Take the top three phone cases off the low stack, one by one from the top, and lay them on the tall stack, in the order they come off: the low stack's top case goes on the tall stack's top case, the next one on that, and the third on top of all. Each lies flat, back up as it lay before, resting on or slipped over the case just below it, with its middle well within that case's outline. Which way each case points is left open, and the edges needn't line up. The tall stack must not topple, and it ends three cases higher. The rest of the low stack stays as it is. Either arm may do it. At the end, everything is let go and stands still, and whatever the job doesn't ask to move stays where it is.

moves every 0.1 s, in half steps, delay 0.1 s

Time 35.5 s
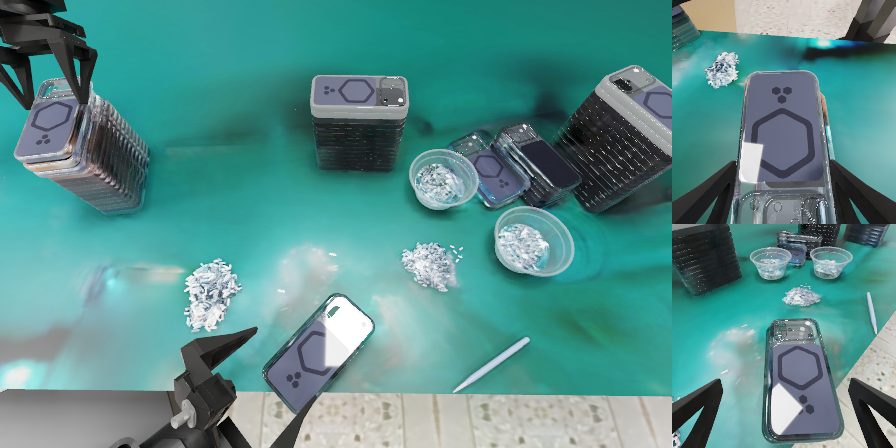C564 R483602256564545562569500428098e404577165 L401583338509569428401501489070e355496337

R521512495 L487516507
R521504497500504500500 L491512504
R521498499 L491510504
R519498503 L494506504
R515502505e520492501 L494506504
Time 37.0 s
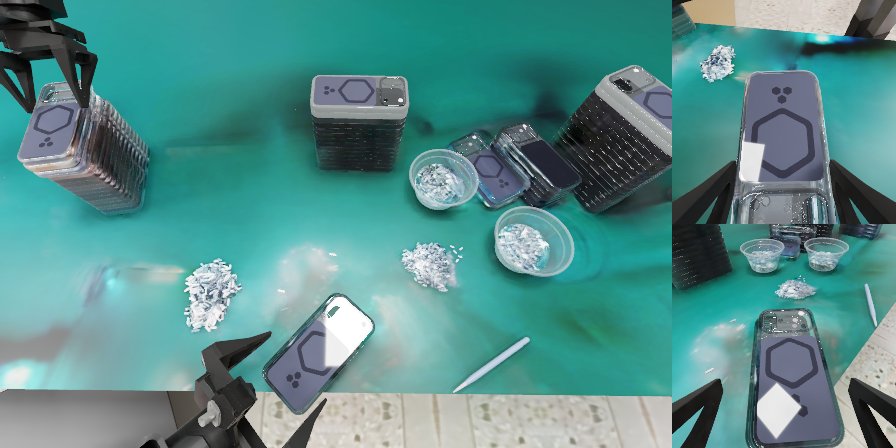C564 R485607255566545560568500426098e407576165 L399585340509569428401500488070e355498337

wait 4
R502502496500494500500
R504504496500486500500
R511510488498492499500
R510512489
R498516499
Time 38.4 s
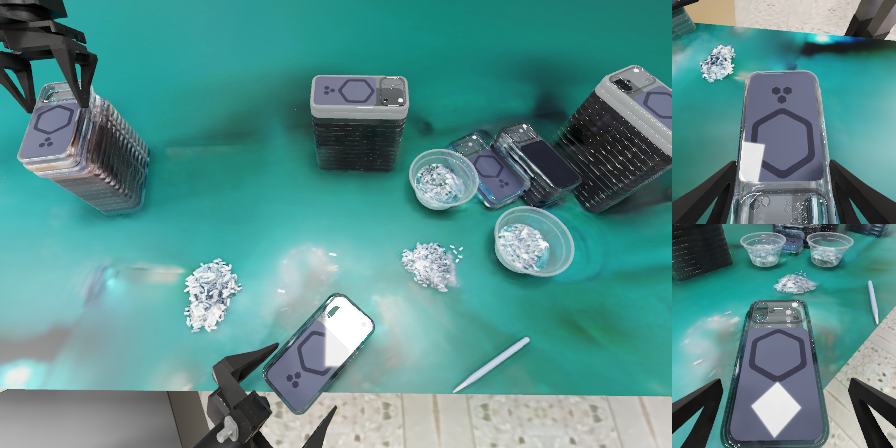C564 R488611253563545563571500430098e410575163 L399585340509569428401500488070e355498337

R494500508
R494500508
R494500508
R495500506
R495500506
R496500504
R496500504
R496500503
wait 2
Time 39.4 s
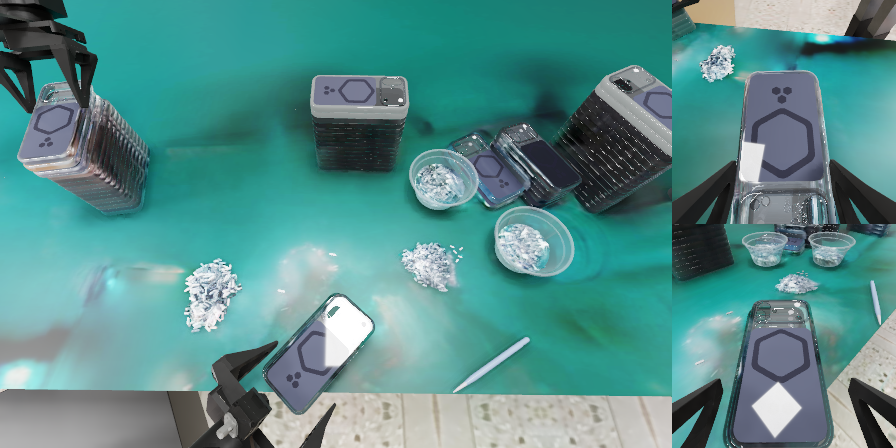C564 R487611253563545564571500430098e410574163 L399585340509569428401500488070e355498337

hold
R499500502500500500495 L500500500500498500530
R499500502500500500495 L500500500500498500530
R500500500500500500490 L500500500501500498520
R501502498500500500490
R501502498500500500490
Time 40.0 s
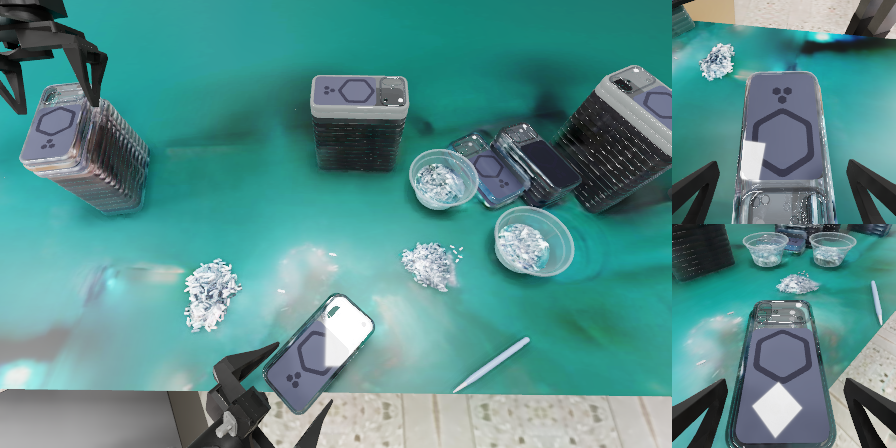C564 R487611254562545564572500430088e410575163 L399586340509570429401500488098e355498337

R501502498500500500490
R501502498500500500490
R499502497500500500490
R501502498500500500490
R501502498500500500490
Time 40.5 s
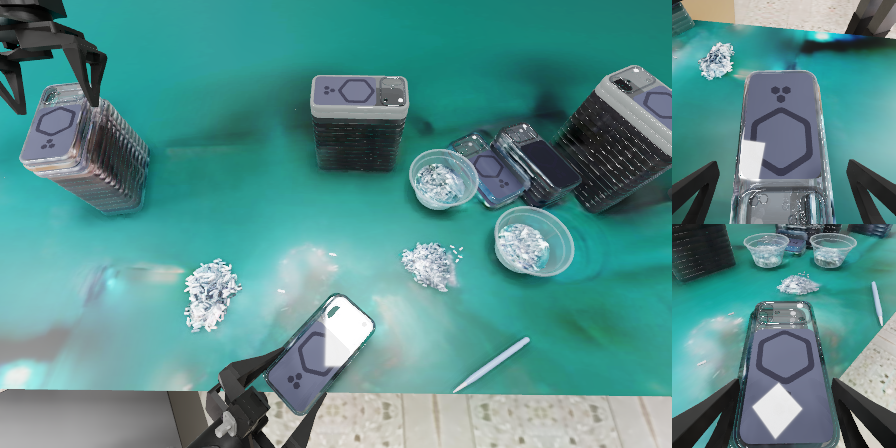C564 R487611254562545564572500430071e410575163 L399586340509570429401500488098e355498337

R501502498498500499495
R502502496498500499495
R498486499500500500495 L500494500
R497470501500500500505 L500490500
R490442506501492498500 L502480501
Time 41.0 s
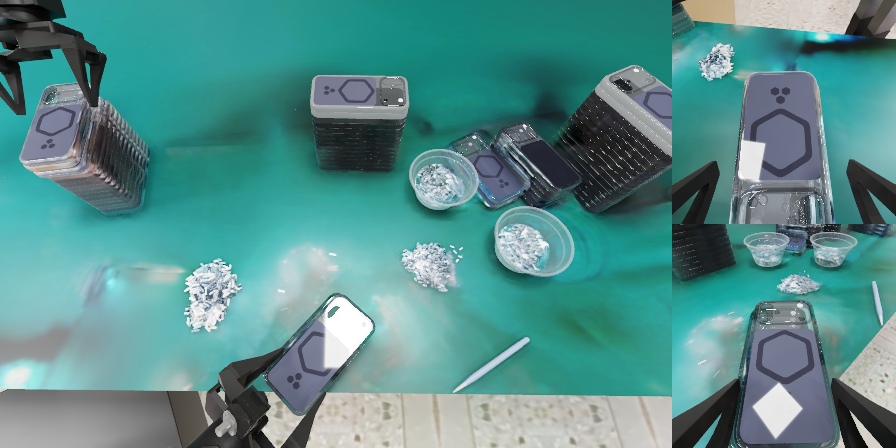C564 R487610254562546564572500430070e410574163 L398586340509570429401500488098e354498338

R488422510504484497500 L504476502
R491436504504488496500 L507476504
R491440504503488495500 L509466505
R481438511501484498500 L505458503
R484426510504486497500 L504452504
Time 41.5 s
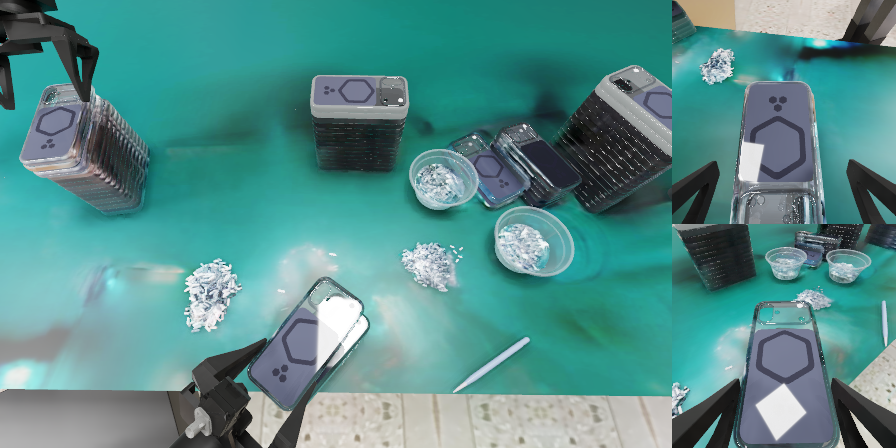C564 R483598256554547570579500439070e411574160 L398581339509569428401499487098e352495338

R487426509504488496500 L503456504
R494448508505494494500 L501474503
R503468504503498495500 L503488504
R504484502 L500496504
R506484501 L501498503
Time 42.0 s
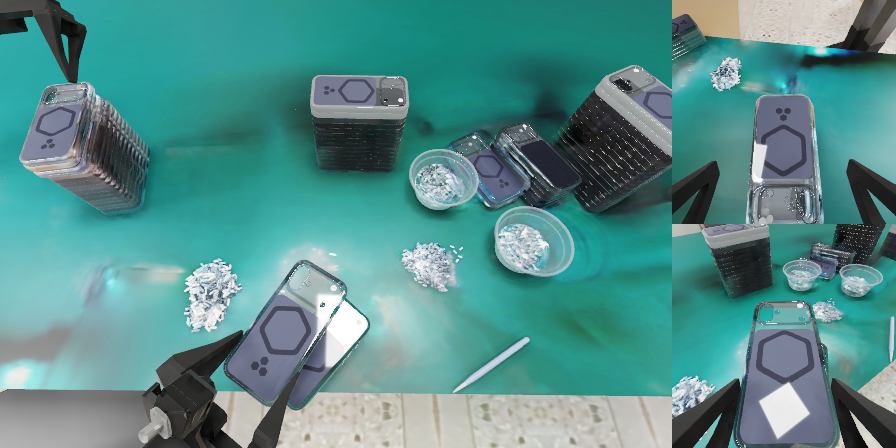C564 R480590257549546574583501444070e412573158 L399575339510569428401501487098e350491339

R506482501 L501498503
R506482501 L501496503
R504486500 L501496503
R502492501
hold
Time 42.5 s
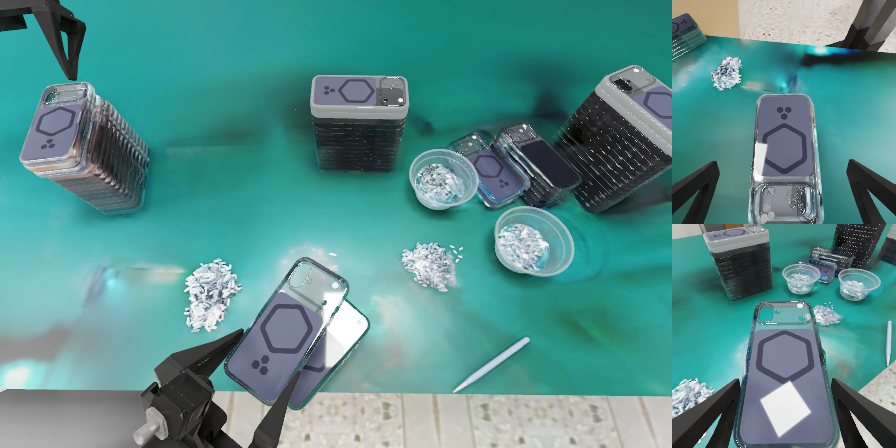C564 R481588258550545574583500444070e413573158 L399574340510570429401501487098e350491339

hold
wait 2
R479486514502494501500 L519496480
R460474527502488501500 L538494461500502500500
R445466537501480498500 L558488442496506498500
R440472539503474499500 L574482434497510496500
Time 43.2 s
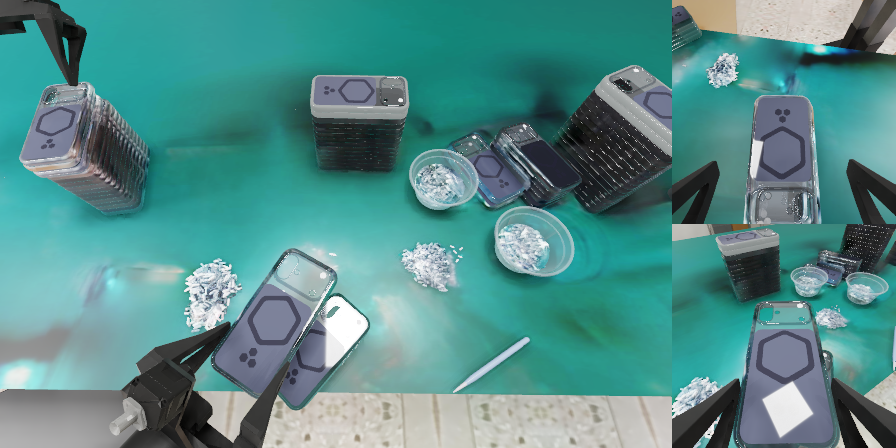C564 R477585260546546576586500449070e413573158 L400575337508571430401498486098e351490339

R445478537503476499500 L573482436498510495500
R451480535501478498500 L567482440496508494500
R450478537501476498500 L561484441497508496500
R449478539501474498500 L565484439497510496500
R450480537502474501500 L568482436496510494500
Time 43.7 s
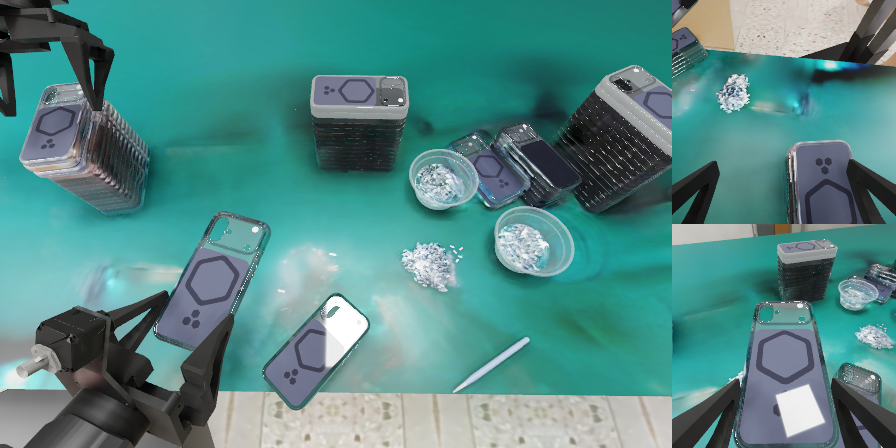C564 R462581269527545585595500469070e415572159 L414573324503571429400498493098e361491336

R450482537500476500500 L568484436498508495500
R450486537500476500500 L564486440497506496500
R454488533502480501500 L566486441497506496500
R465492529502486501500 L567488442497506496500
R467494526502488501500 L568488445497506496500
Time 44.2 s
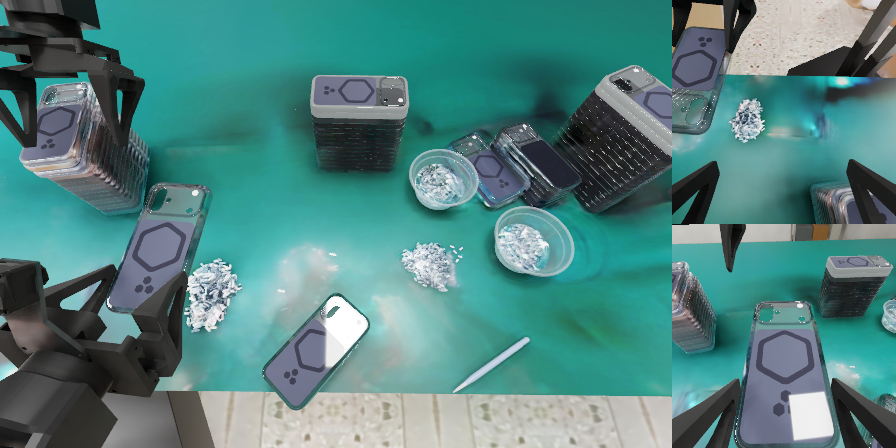C564 R451577276510545589599499489070e418570162 L427571309498570429400498501098e372491330

R472496524499492502500 L565490448497504496500
R478498520 L559492454498502495500
R482496518 L550494463498502495500
R484498514 L540496471
R487500512 L533500474
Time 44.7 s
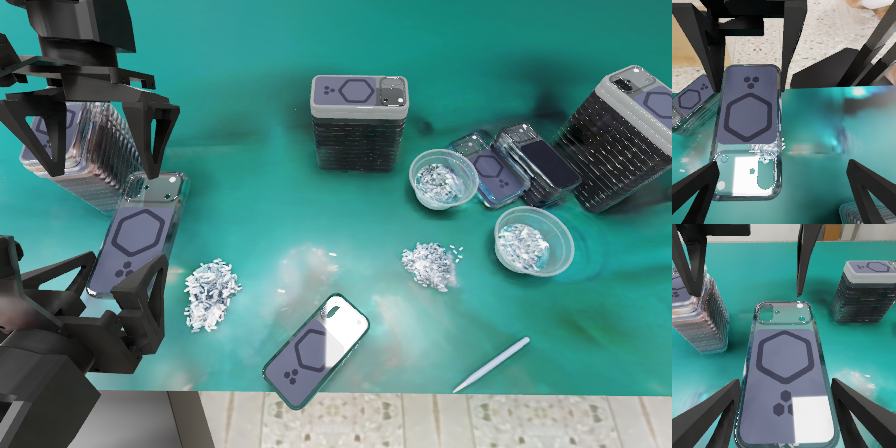C564 R446576280506545589600499494070e418570165 L439570299496570429400499506098e383492323

R491500509 L527502478
R493502505 L525500481
R493502505 L522500482
R494502504 L521502481
R493502505 L515508483
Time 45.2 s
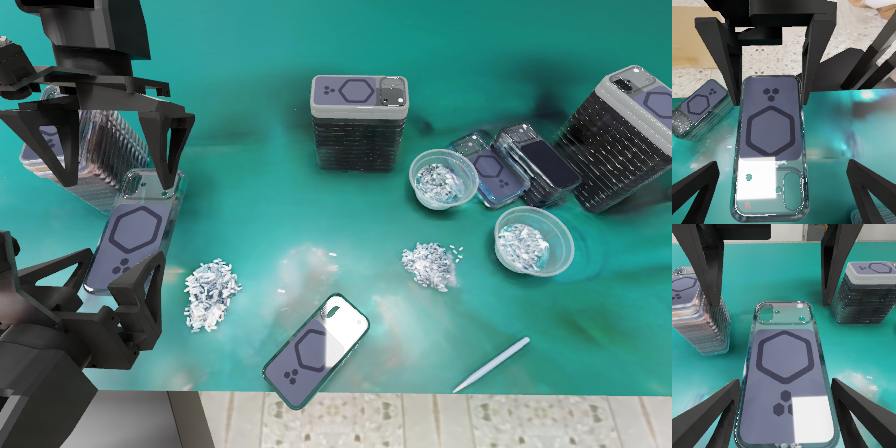C564 R445576280505545589600500494070e418570166 L443570296496571429400500506098e387493320

R496502504 L512514486
R497504501 L511518488e517508484
R498504499 L511512488e516504486
L504510497
L504502500
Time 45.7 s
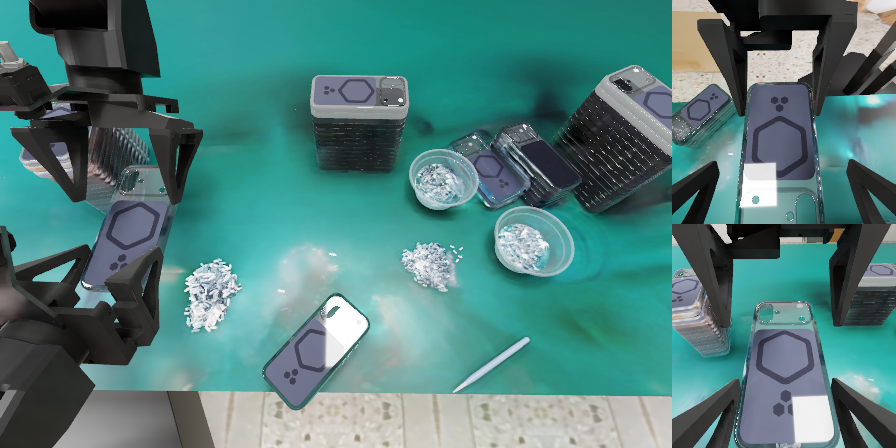C564 R445575281505545589600500494070e418570166 L445572293496569428400500505098e389494318

L504502500
L504502500
L504502500
L504502500
hold
L502502496
hold
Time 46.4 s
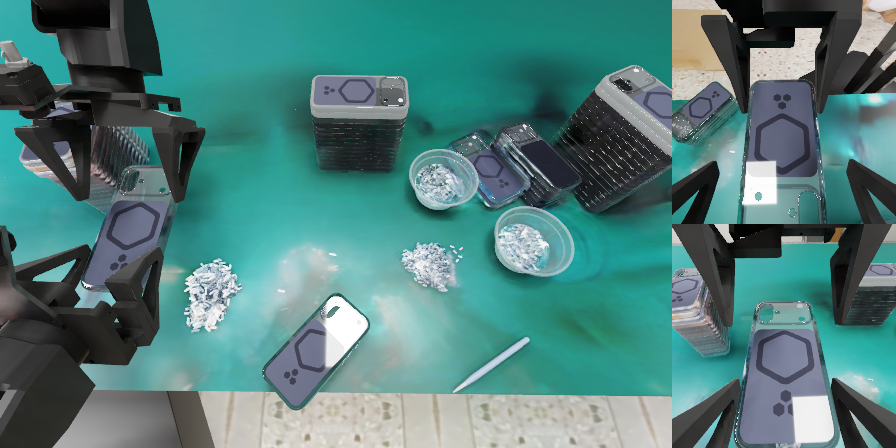C564 R445575281505545589600500494070e418570166 L445572293497569428400501505098e389494318

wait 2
L500504500
L500510500500502500500
L500512500
L497518501
L496520500
L493522501
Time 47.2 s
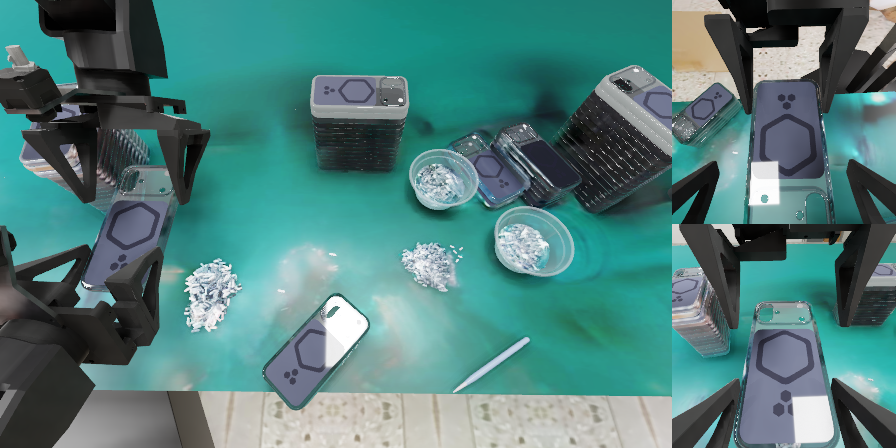C564 R445575281506545589600500494070e418570166 L446573293497569428400502505098e390494317

L493518501
L496514500
L496510500501500503495
L496510500501500503495
L496508500501500503490
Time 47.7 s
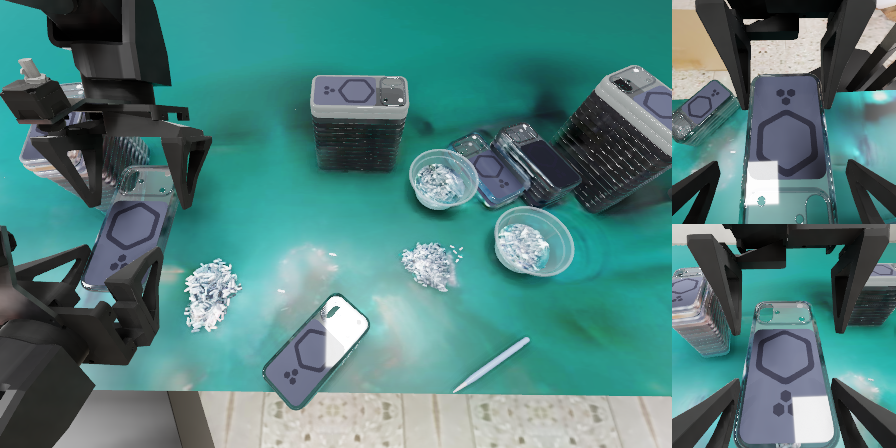C564 R445575281505545589600500494070e418570166 L446575293497569428400501505096e391496317

L495508502501500503490
L496508500499500502490
L496506500500500500490
L496506500502500501490
L496500500499500502490
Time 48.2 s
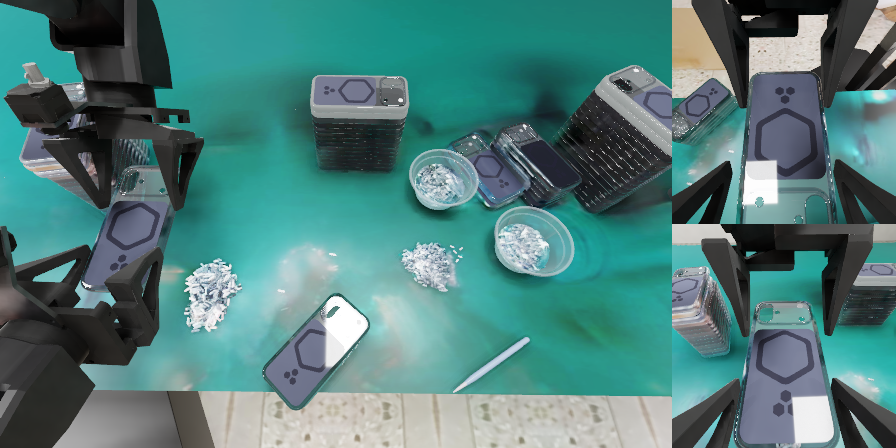C564 R445576281506545589600500494070e418570166 L446576293497570428400501505076e391496316

L500498500498500499490
L499500502500500500490
L498500499500500500490
L499500502500500500495
L499498502500500500495
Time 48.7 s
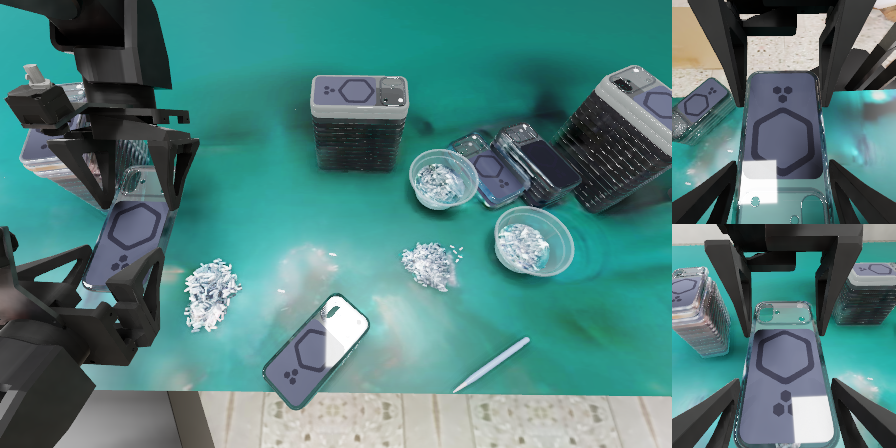C564 R445576281506545589600500493070e418570166 L446576293497570428400500505069e391496316

L499500502500500500495
L500500500500500500505
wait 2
R500500500500498500530
R500500500500500500530
R504500500500502500520
